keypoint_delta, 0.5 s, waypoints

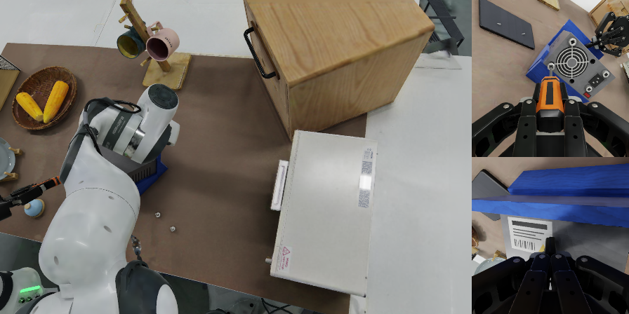R -480 808 367, -63 78 0, 44 36 -82, 0. L -706 759 247, 61 51 60, 77 -56 -31, 25. Camera 924, -17 92 35, 98 18 0

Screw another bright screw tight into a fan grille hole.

R494507496499500496499499496 L502504501481514507520486491
